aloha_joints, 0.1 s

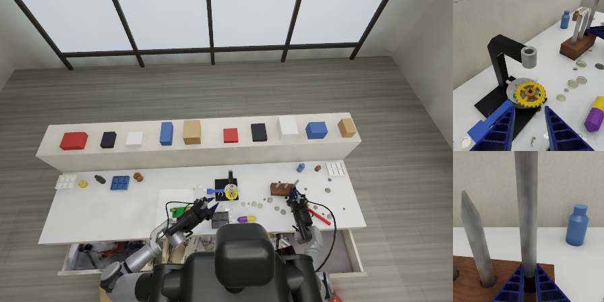R joints 2 -26 -4 -73 18 -23 -47, 452 -402 70, 99 5 -12, 5 -100 0, 14. L joints -5 57 -32 -130 34 21 82, 361 65 189, 61 -70 -37, -76 -65 0, 35. Camera 31 19 1317, 49 -2 -87, -5 -100 0
[-0.086, 0.992, -0.554, -2.262, 0.593, 0.373, 1.438, 0.33, 0.043, -0.449, -0.067, -1.267, 0.317, -0.400, -0.826, 0.13]

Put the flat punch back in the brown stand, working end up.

[-0.086, 0.992, -0.554, -2.262, 0.593, 0.373, 1.438, 0.33, 0.030, -0.440, -0.073, -1.234, 0.318, -0.422, -0.837, 0.00]
